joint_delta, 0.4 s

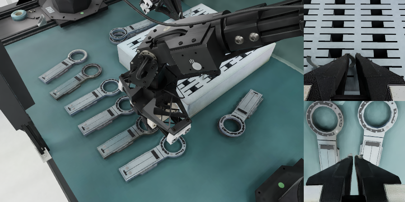R joints 25 1 31 -4 55 116, -128 -155 83, 0 8 -100, 1 -100 -8, 0. L joints 46 8 53 60 -45 -27, 181 106 78, 4 -89 -46, -100 -3 -1, 6. Camera -301 -386 510, 39 51 -77, 79 -62 -1

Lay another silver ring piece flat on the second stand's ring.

L501426489587536383494
